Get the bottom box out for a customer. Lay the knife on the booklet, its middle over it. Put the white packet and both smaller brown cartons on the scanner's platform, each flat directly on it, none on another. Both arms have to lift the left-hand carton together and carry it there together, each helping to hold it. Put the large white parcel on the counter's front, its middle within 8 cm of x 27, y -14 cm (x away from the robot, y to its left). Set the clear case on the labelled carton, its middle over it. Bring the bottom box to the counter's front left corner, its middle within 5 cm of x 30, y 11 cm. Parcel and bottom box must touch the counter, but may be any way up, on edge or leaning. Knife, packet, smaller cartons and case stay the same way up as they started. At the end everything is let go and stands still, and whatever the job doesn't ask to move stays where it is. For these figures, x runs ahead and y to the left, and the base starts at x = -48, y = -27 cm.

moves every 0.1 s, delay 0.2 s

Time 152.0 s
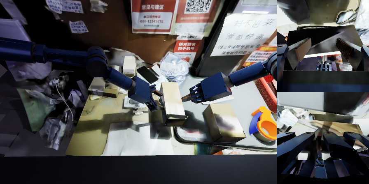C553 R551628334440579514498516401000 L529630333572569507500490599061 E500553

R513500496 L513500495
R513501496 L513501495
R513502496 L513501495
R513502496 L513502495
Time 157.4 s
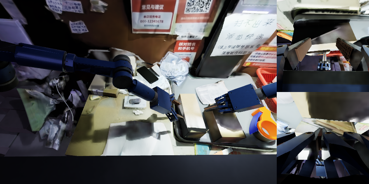C553 R577633326440579513499516401000 L548634324572569506501490599061 E500553

R504487501 L496488501
R502493502 L498493501
R500498502
R500500500
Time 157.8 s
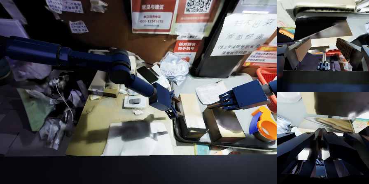C553 R579627326440579514499516401000 L547629324572569506501490599061 E500553

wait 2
L499500502
L496500507503502501500
L492500515507503501500
L488500523509504501500
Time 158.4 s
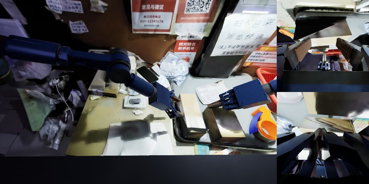C553 R579627326440579514498516401000 L547629325572569506502489599061 E500553

L484499529512505503500
L480499534514505504500
L476498539516507504500
L472497542517508505500
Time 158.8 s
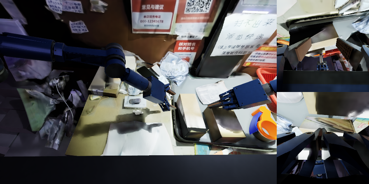C553 R579627326440579514498516401000 L541629336570570513509473596061 E500553

L469496545518508506500
L466496546519508507500
L462496547519509508500
L460495546520510509500
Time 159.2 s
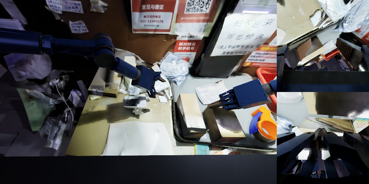C553 R579627326440579514498516401000 L528627354567571523525449583061 E500553

L458495546519509510500
L456495544518509511500
L455494542518508511500
L456493539517508511500
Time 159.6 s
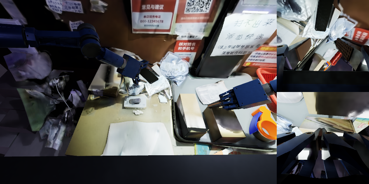C553 R579627326440579514498516401000 L511625373560572535546433558061 E500553

L458493535516509512500
L458494532514507511500
L461494527512506510500
L465495524511506510500
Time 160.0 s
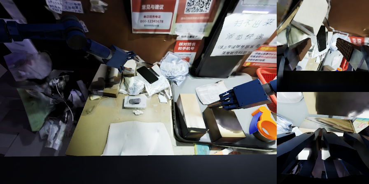C553 R579627326440579514498516401000 L492622389553571546565431532061 E500553

L471495520509505509500
L476496515506504507500
L482497510505503505500
L490498506503501503500
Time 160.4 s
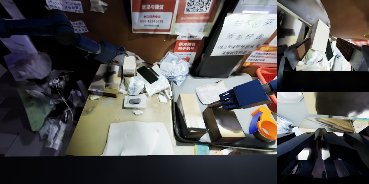C553 R579627326440579514498516401000 L478620399547571552577438516061 E500553

L497500502
hold
hold
hold
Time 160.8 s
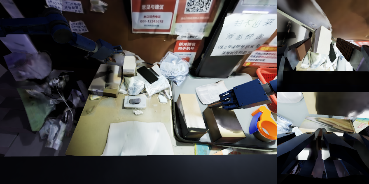C553 R579627326440579514498516401000 L474620401545571554579440512061 E500553

hold
L499503504501501502500
L494512515502503507500
L488522526504505514500
L485531532505507519500
L483536533504509522500
L481539529503509523500
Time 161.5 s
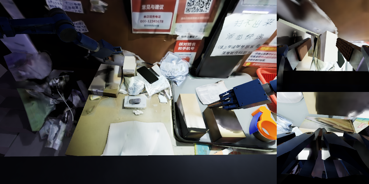C553 R579627326440579514498516401000 L470626409537575555588454504061 E500553

L482537524502509523500
L484532517500509520500
L488525510499507515500
L492515505500504509500
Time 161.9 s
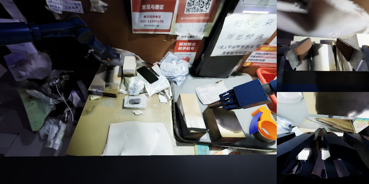C553 R583627329440579514498516401000 L465642424517582555598487488061 E500553

L499506501500501503500
hold
hold
hold
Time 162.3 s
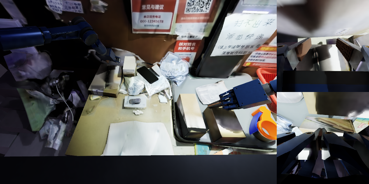C553 R583627329440579514498516401000 L462648426510584553599499483061 E500553

hold
R500500500500501500540 L500505503
R500500500500501500540 L501509506
R500500500500500500540 L502511506
R500500500500500500540 L502511506
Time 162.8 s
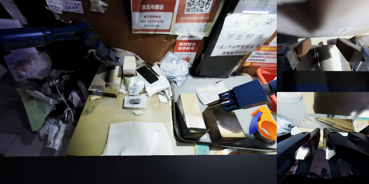C553 R582627328440579514498516401007 L462649427510584553599499483061 E500553

R500500500500500500535 L502511506
R500500500500500500522 L502512506
R500500500500500500509 L501508503
L500504500
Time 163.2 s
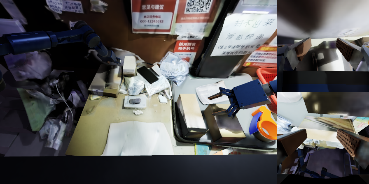C553 R582627328440579514498516401066 L462653430510584553599499483061 E500553

L500502499
L500501498
L500500497
L499500496
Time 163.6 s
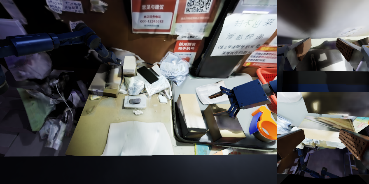C553 R582627328440579514498516401073 L463655431510584553599499484061 E500553

R501499500 L498500492499501500500
R502498499 L498501487497500500500
R502497500 L497501486496500501500
R502496500 L497501487496500501500
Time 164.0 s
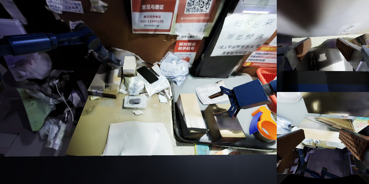C553 R583627328440579514498516401073 L462655428510584553599499483061 E500553

R502496500 L497500487497499500500
R503496500 L497500487497499500500
R502497500 L498501490
R502497500 L498501490497500501500
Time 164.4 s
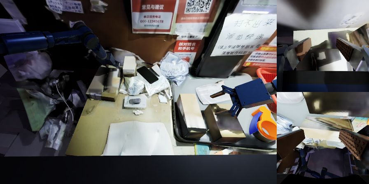C553 R584626328440579514498516401073 L461655422509587548599499484061 E500553

R502497499 L497500487496500501500
R502496500 L498500486497500500500
R502496500 L497501487497500500500
R502496500 L496501487496499501500
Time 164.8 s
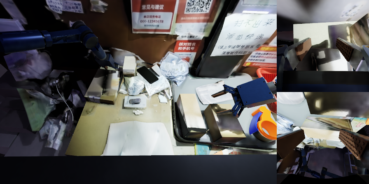C553 R585624328440579514498516401073 L460655417508590544599499484061 E500553

R502496499 L497500486496499501500
R502497500 L499500490
R502497500 L498500490498500500500
R502497500 L497501487496500501500
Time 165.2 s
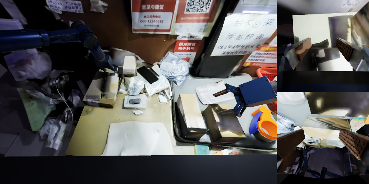C553 R585623328440579514498516401073 L459656411507592539599499485061 E500553

R502497500 L498501487496500501500
R502496499 L498500487497499500500
R502496500 L497500486497499500500
R503496500 L497500487497500501500
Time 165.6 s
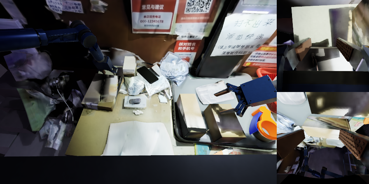C553 R586621328440579514498516401073 L458656406506594535599499485061 E500553

R502497500 L498500491497500501500
R501497500 L498500490
R502497499 L498500488
R502497500 L497500487
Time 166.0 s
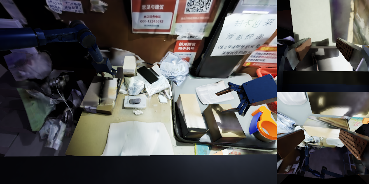C553 R587620327440579514498516401073 L457656401505595531599499485061 E500553

R502496500 L497501487
R502496500 L497500487500499500500
R502496500 L497500486
R502496499 L497501486
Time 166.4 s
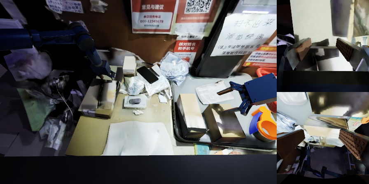C553 R587619327440579514498516401073 L456656396505595530599499485061 E500553

R502498500 L498500491
R502498500 L498500491
R502496499 L497500488
R502496500 L497500487
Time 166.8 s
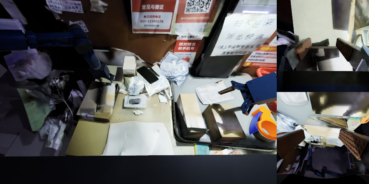C553 R588617327440579514498516401073 L455656390505595530599499486061 E500553

R502496500 L497501486
R502496500 L497501486500499500500
R502496500 L497500486
R502497500 L497500487
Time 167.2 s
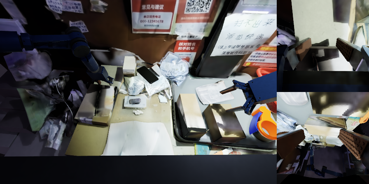C553 R589616326440579513499516401073 L454656384505595530599499487061 E500553

R502498500 L498500492
R502497499 L498500491
R502496499 L497501487
R502496500 L497500487
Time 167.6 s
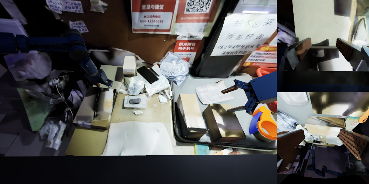C553 R589614326440579513499516401073 L453656379505595530599499487061 E500553

R502496500 L497500487500499500500
R502497500 L497500487
R502497500 L497501486
R502496499 L497501486
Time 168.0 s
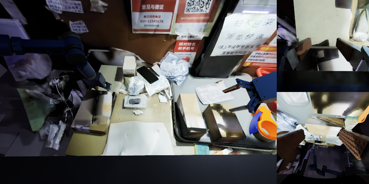C553 R590613326440579513499516401073 L452656374505595531599499488061 E500553

R502497500 L498500491
R501497500 L498500491
R502497500 L498500488
R502496500 L497500487
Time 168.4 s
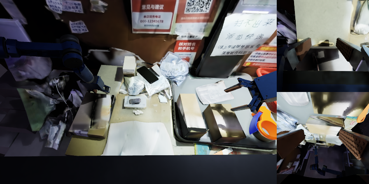C553 R591612326440579513499516401073 L451656369505595531599499488061 E500553

R502496500 L497500486500499500500
R502496500 L497500486
R502496499 L498501487
R502496500 L497501487
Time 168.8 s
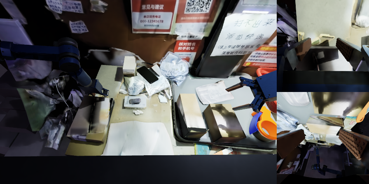C553 R588610323440579513499516401073 L446656360504595531599499489061 E500553

R502498500 L498500490
L499494497
L500489500
L500488501
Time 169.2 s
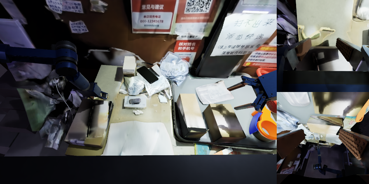C553 R588609323440579513499516401073 L445656355504595531599499489061 E500553

L500489502
L500490502
L500491501
L500494500
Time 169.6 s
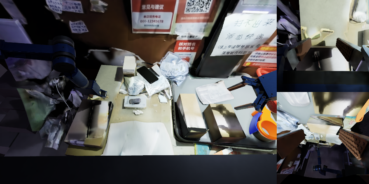C553 R593609325440579513499516401073 L449651358504595530599499489061 E500553

L500494501
L500494501
L500494501
L500495500
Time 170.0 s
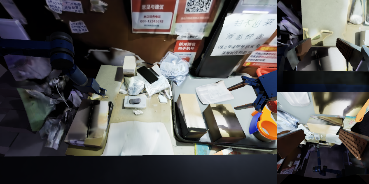C553 R593609325440579513499516401073 L449649358504595530599499489061 E500553

L500495501
L500496501
L500496500
L500496500
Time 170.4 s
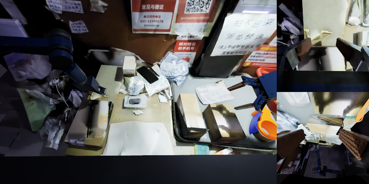C553 R593609325440579513499516401073 L449646358504595530599499489061 E500553

L500497501
L500497501
L501498500
L500498500
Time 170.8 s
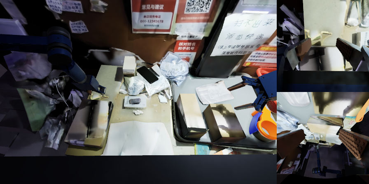C553 R593609325440579513499516401073 L449644358504595530599499489061 E500553

L500498500
L500498500
L500498500
L500498501
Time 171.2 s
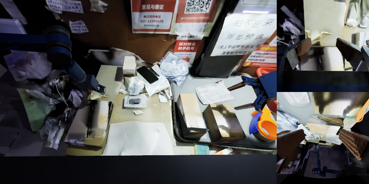C553 R593609325440579513499516401073 L449643358504595530599499489061 E500553

L500497501
L500497500
hold
L500498500
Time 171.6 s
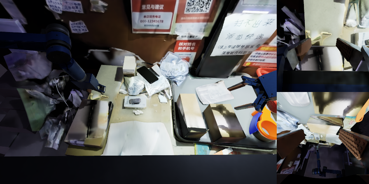C553 R593609325440579513499516401073 L449642359504595530599499489061 E500553

hold
hold
hold
hold
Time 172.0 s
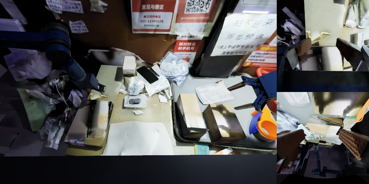C553 R593609325440579513499516401073 L449642359504595530599499489061 E500553

hold
hold
hold
hold
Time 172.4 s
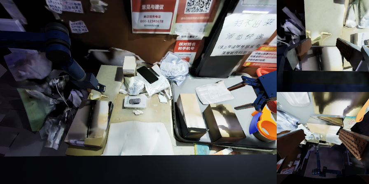C553 R593609325440579513499516401073 L449642359504595530599499489061 E500553

hold
hold
hold
hold
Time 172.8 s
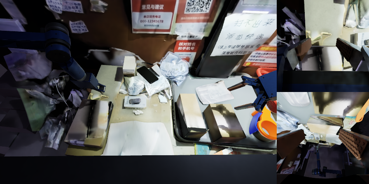C553 R593609325440579513499516401073 L449642359504595530599499489061 E500553

hold
hold
hold
hold
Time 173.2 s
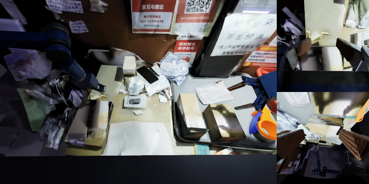C553 R593609325440579513499516401073 L449642359504595530599499489061 E500553

done
